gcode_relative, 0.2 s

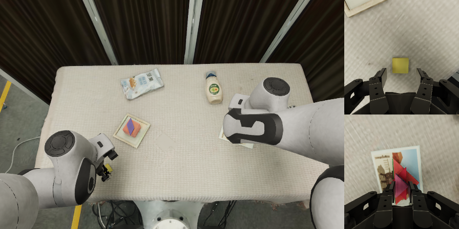R 473 -290 43, -1 0 -100, 89 -46 -1, 22. L 306 247 53, 0 1 -100, -74 -67 0, 51. Camera 173 -24 850, 41 2 -91, 2 -100 -1

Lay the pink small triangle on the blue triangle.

T1 G91 G1 X0.1 Y0.0 Z11.9 A0.0 B0.0 C0.0 S50.7
T2 G91 G1 X0.7 Y0.9 Z-18.9 A-0.3 B-0.3 C-0.9 S51.2
